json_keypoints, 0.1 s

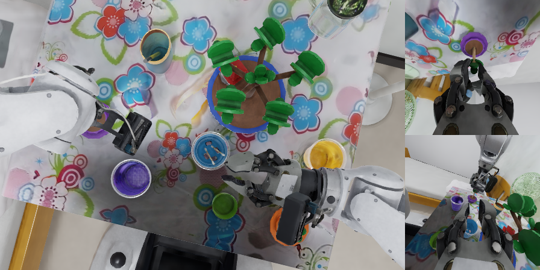R 274 9 214, -5 100 4, 94 4 33, 20. L 311 292 119, 4 16 -99, -97 25 0, 16. Camera 281 65 849, 6 0 -100, 24 -97 2
{"right": {"points": [280.4, -110.6, 209.9, 255.0, 8.4, 207.7, 293.2, 9.9, 220.8]}, "left": {"points": [305.7, 272.6, 237.9, 293.1, 296.2, 119.5, 328.1, 287.2, 119.5]}}

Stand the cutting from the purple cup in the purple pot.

{"right": {"points": [280.2, -110.6, 209.8, 254.7, 8.4, 207.6, 293.5, 9.9, 220.9]}, "left": {"points": [304.9, 272.6, 231.0, 294.5, 295.6, 112.6, 324.9, 287.7, 112.6]}}
